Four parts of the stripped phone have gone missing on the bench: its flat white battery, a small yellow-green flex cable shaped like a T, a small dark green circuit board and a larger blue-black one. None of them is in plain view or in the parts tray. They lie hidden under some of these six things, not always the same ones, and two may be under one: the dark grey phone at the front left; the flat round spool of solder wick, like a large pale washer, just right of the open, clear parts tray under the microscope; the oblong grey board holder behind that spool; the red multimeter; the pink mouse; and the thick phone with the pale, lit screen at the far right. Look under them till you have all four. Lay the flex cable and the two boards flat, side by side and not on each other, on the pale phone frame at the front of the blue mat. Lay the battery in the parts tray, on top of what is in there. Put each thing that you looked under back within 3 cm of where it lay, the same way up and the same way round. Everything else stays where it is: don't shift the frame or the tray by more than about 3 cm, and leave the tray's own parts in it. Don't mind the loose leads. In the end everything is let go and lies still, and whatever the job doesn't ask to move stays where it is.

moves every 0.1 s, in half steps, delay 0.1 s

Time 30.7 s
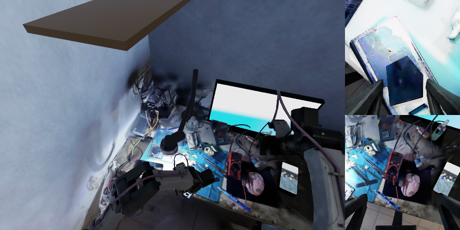C546 R595643341500589546600502496090 L508715335481589542593502538054

L452410499500556497500
L429424498501580494510
L432448503500594493510
L442470506501604492515
L456478508503610490510
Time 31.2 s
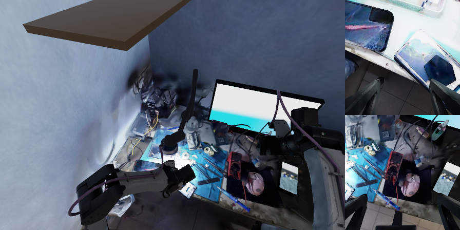C546 R595643341500589546600502496090 L490705333494590543600505504065

L462478516503616488514
L468474521505618486509
L471474534506622485513
L473476538506626485509
L478476547506628485505
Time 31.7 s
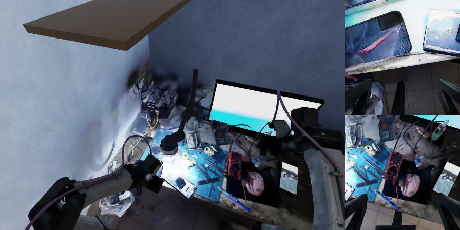C546 R595643341500589546600502496090 L472705336518592534586502448087

L481476552508630484500
L489476558508632484500
L488476561507632482500
L488480557507630482500
L483486550504624482500
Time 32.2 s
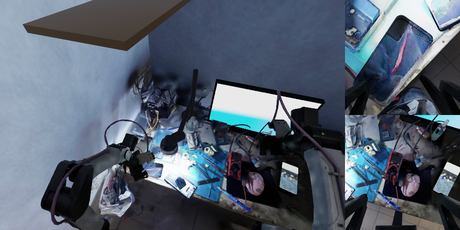C546 R595643341500589546600502496090 L461704351536592512535499406089

L492500526502600483500
L501514504501574484500
L512508483499548486500
L518496487499528486500
L519484498501514484500
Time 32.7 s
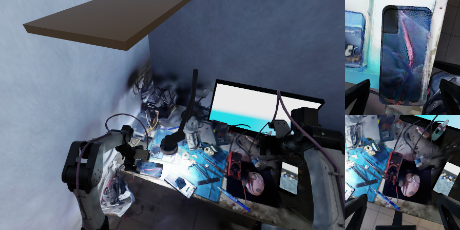C546 R595643341500589546600502496090 L456709357539592492486498401089

L518480504502506486500
L518482504500502487500
L518484504500502487500
L515486504499500488500
L510490503498500491500
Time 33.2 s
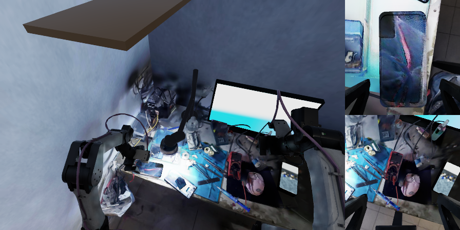C546 R595643341500589546600502496090 L458707357542590491482499402089

L506494501
hold
hold
hold
hold
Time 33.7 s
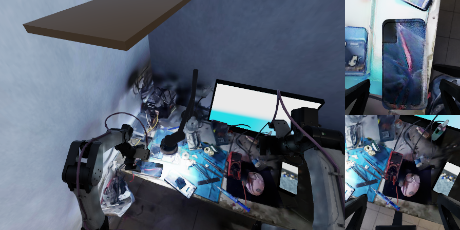C546 R595643341500589546600502496090 L459706357545589491482499402089

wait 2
L513512498
L526522495
L526530495
L522536493
L514536495
L507532500
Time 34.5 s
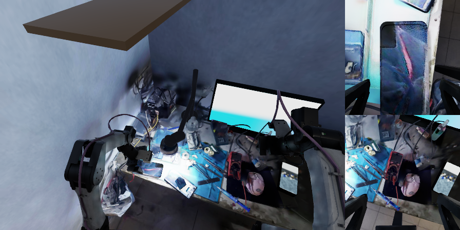C546 R595643341500589546600502496090 L461709357545589490482498402089

L507524500
L506516498
L508510497
L506510495
L505510494
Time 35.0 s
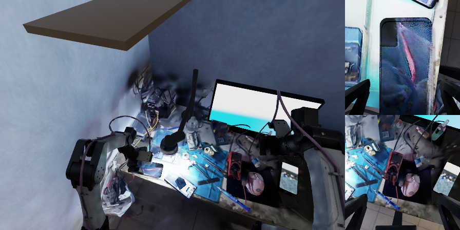C546 R595643341500589546600502496090 L461712357545589491482499402089

L505510494
L505508494
L503504498
hold
hold
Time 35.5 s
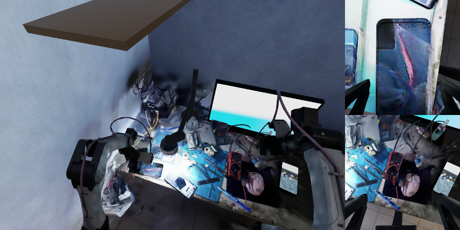C546 R595643341500589546600502496090 L462713356545589491482499402089

hold
L498506501
L500514500
L498522501
L499528498
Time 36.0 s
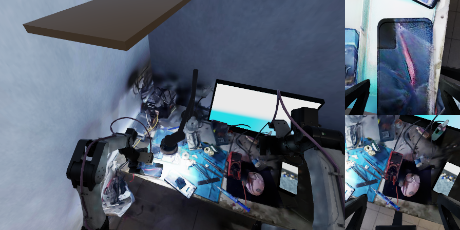C546 R595643341500589546600502496090 L462714357545589491482499402089

L499522498
L498512501
L500504503
L500502503
hold
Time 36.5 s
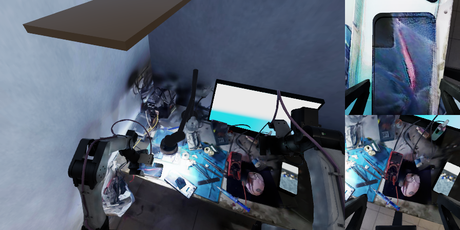C546 R595643341500589546600502496090 L462716356545589491482499402089

hold
hold
L498504501501500502470
L498504501501500502470
L498504501501500502481
L498504501501500502481
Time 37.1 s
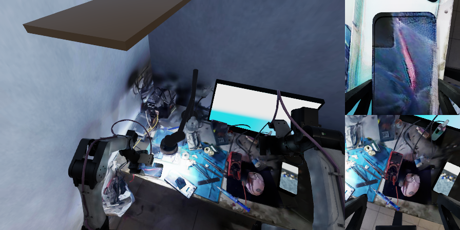C546 R595643341500589546600502496090 L462717356545589491482499402080

L498504501501500502481
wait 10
L497468500498498501490
L497432500498494501490
L489404506501466502490
L480376510501438502490
L478380517505416496490
L474406515501404494490
L468444517498396494490
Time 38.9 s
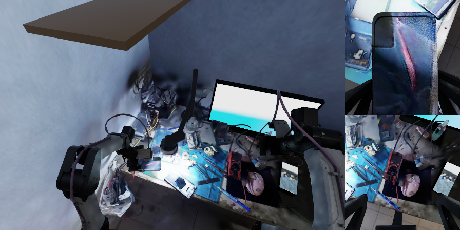C546 R595643341500589546600502496090 L460704357543590504509500400080

L466462525501390494490
L466464535506388495490
L468460547514388495490
L468460554516388495490
L471462554519390496490
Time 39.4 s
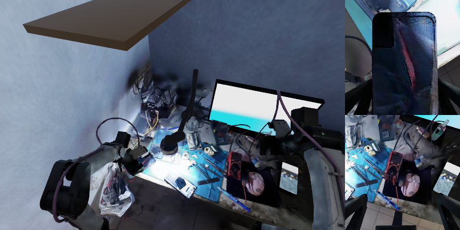C546 R595643341500589546600502496090 L452704355530593523568496426080

L470466553520388497490
L465466554520388497490
L462468553522386499490
L460468553524386499490
L457476550523386500490
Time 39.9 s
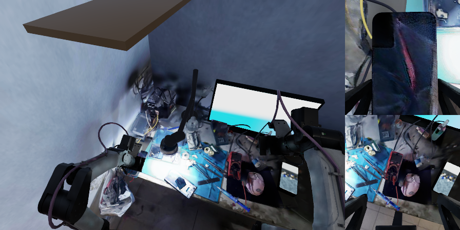C546 R595643341500589546600502496090 L447706358507593536598500482080

L455484546518384501490
L455484546518388501490
L458478547520392503490
L462478539521404504490
L464482532518414507490
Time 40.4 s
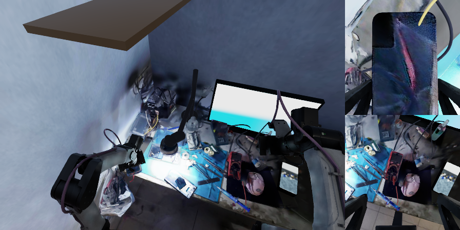C546 R595643341500589546600502496090 L442710361481592534590502544080

L466486525515428506490
L468486521513438508490
L472488519513450508490
L474490519510458507490
L476494518509470508490
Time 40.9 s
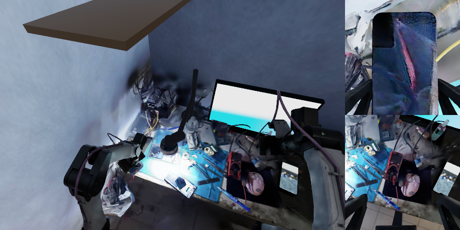C546 R595643341500589546600502496090 L439714363469591526566501575080

L480496520509478508490
L482486519509486508490
L484484515509492508490
L482482513506494508490
L482482513506496508490
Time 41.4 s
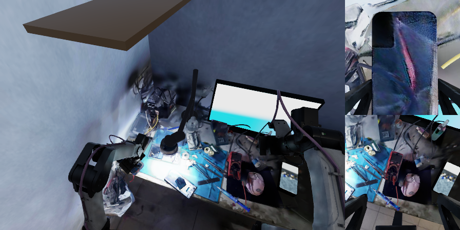C546 R595643341500589546600502496090 L439716363466591525559500581080

L482482513504496509490
L482482513504496509490
L484482512505496506490
L488482511504496505490
L492484509
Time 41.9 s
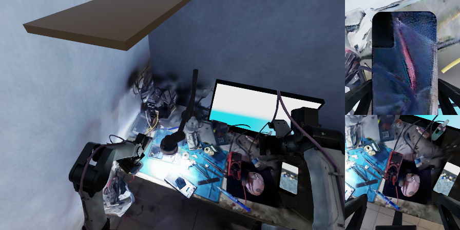C546 R595643341500589546600502496090 L437716364464590525558501582080

L496488505
L498494501
hold
hold
hold
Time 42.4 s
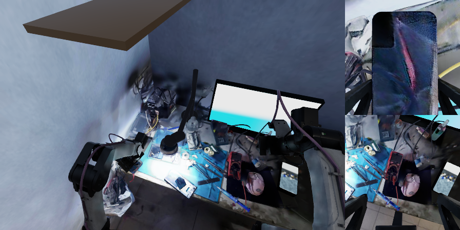C546 R595643341500589546600502496090 L436715365462589525557501582080

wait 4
L501496502
hold
hold
L502504499
L500512497
L500516497
L502518496
L501520494500502500514
L501520494500502500511
L500518493498502501510
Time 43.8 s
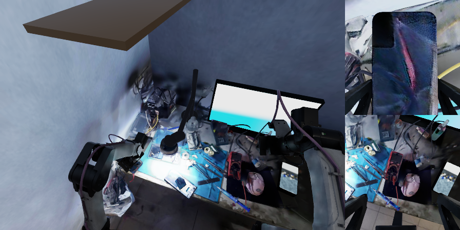C546 R595643341500589546600502496090 L436715365462589527557499582084

L500518490
L499520486
L501520484494502499500
L502518486494502499500
L503514490
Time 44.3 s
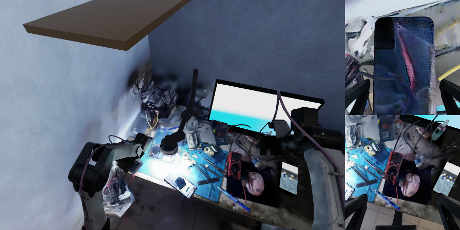C546 R595643341500589546600502496090 L436716365462588527557499582089

L505510496
L505510496
L504510495
L504510495
L502510496
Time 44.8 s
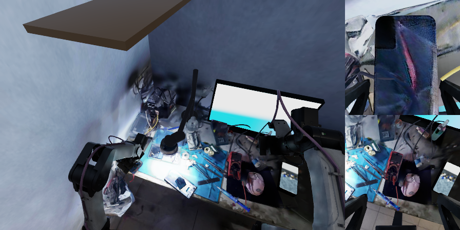C546 R595643341500589546600502496090 L436716365462588527557499582089

L502508496
L500504497
hold
hold
hold
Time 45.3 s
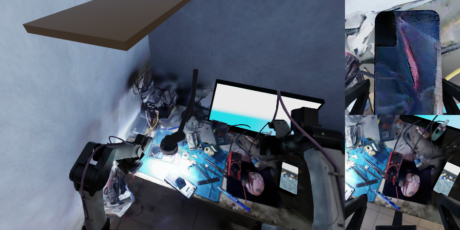C546 R595643341500589546600502496090 L436717364462589526557500582089

hold
R526526501500506500500 L500460500500504500500
R550550503500512500500 L500422500500510500500
R581584504494522499500 L502380499500540500500
R598596511493524500500 L503346500502568499500
R608602517486524501500 L504340499502588499500
R614608522477524502500 L501354492498600501500
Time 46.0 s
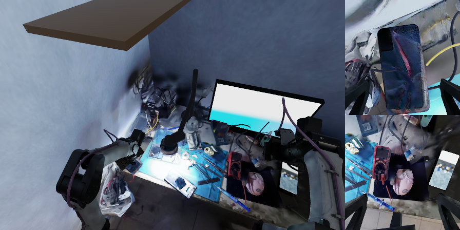C546 R607657340505592539598502481090 L437701365470589534572498569089

R614614522472522506500 L504370485491606504500
R614616515469524506500 L508372487491610504500
R615616506468524507500 L514364492494612502500
R615612506466524505500 L516360488496614501500
R616606508469524506500 L517382482497600500500
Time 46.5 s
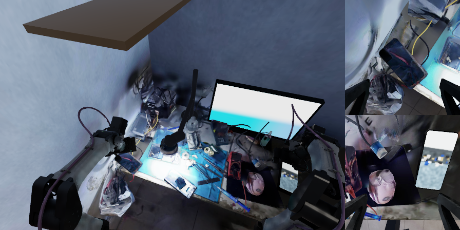C546 R629682342502599516593505463090 L436677364493590543599500515089

R612608506472524506500 L516404478497586500500
R586592501478520504500 L516442475496558498500
R559578496482514503500 L516464481499536498500
R529542496490508500500 L513480488500520497500
R516516498494504499500 L509482496502510496500
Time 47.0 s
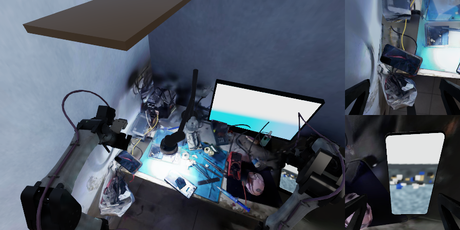C546 R646703344498600501587502451090 L437664362509592539597501476089

R510502497 L506478501505506496500
R509500496 L505478504506502495500
R507502492 L502478506508502497500
R506504491 L502482506506500498500
R503506490 L501486504
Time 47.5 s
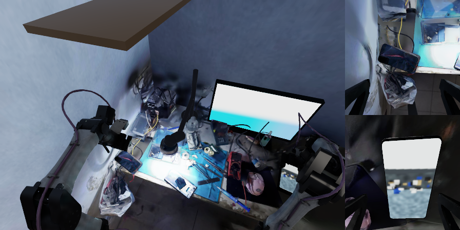C546 R648703345499600501587501450090 L438663361511592538596500472089

R500506493 L500490503
R498502494 L498494501
R496500495 L499496498
R498498497 L500496500
hold
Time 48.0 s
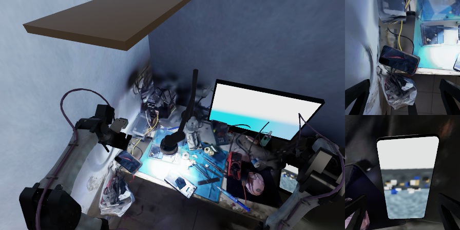C546 R648704344499600499586501450090 L438662362512591540596500472089

hold
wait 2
R501520492
R504540482
R502550483
R502548489
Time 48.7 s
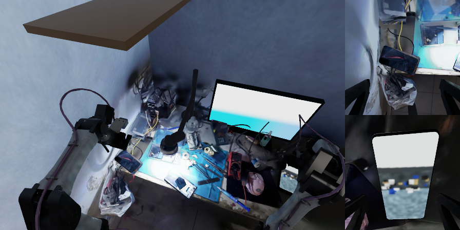C546 R648706342498600498586501448090 L438662362512591540596500472089

R504540502
R502536506505496496500
R501536504
R500538503
R500530503
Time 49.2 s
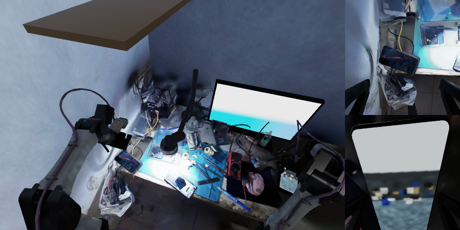C546 R649713341498600499585501448090 L438662362512591540596500472089

R500522503
R498512501
R498510501
R497510500
R497510500
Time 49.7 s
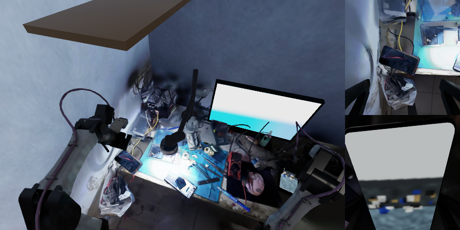C546 R649715341499600499585501448090 L438662362512591540596500472089

R496508498
R497506500
hold
hold
hold
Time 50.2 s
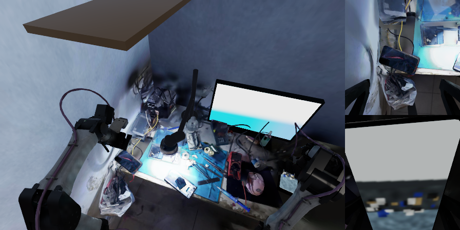C546 R649716341499600500586501449090 L438662362512591540596500472089

hold
hold
R499500498498500501471
R499502498498500501471
R499502498498500501481
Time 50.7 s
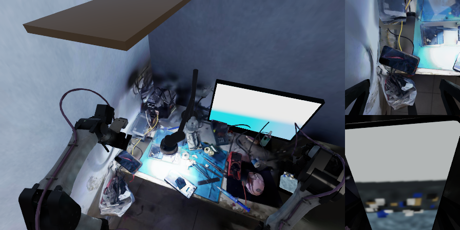C546 R649716341499600500586501449080 L438662362512591540596500472089

R499502498498500501481
R499502498498500501481
hold
R498472501
R498442501
R516428488
R536422481
R574434452
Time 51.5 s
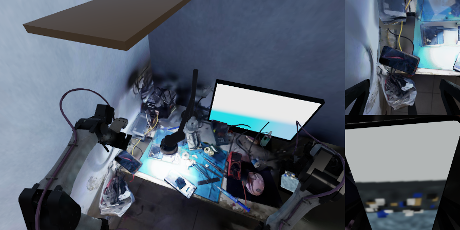C546 R649712340497600497586501449080 L438662362512591540596500472089

R602446429504500495490
R619458415504498495490
R622472416503494498490
R594482435502490499490
R570482453502488499490
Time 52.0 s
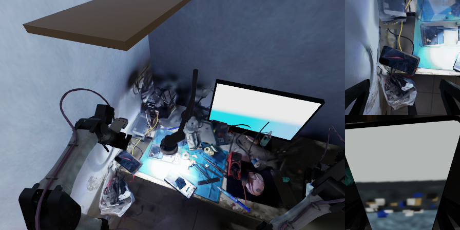C546 R671707325498600499583501445080 L438662362512591540596500472089

R533478478502488499490
R513474498500490497490
R503474508502492496490
R503476508
R504476509
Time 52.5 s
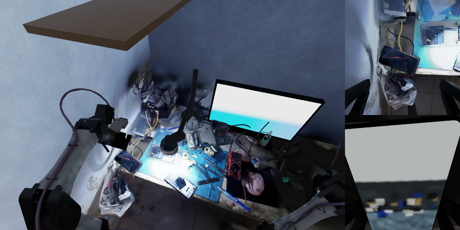C546 R677708319497600498585502448080 L438662362512591540596500472089

R504476509
R504476509
R504478509
R505480506
R502484503
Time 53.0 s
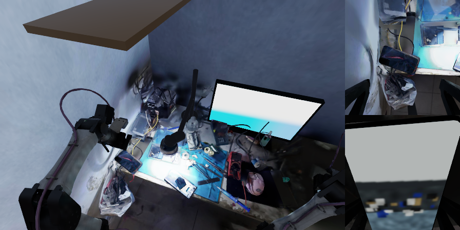C546 R677707319497600498586502449080 L438662362512591540596500472089

R503486500
R503486500
R503488500
R503492500
hold
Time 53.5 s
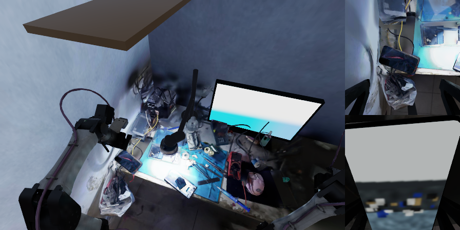C546 R678705320499600499586501449080 L438662362512591540596500472089

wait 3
R500518500
R500534500
R500546500
R499556498
R499556498
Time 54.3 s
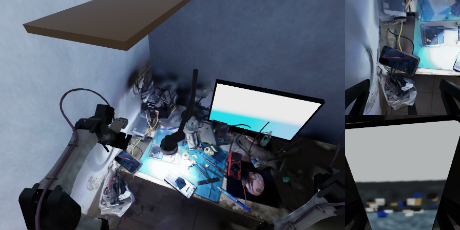C546 R678707320500600499586500449080 L438662362512591540596500472089

R500556500
R500548500
R500542500
R496540498
R495540496498502507490
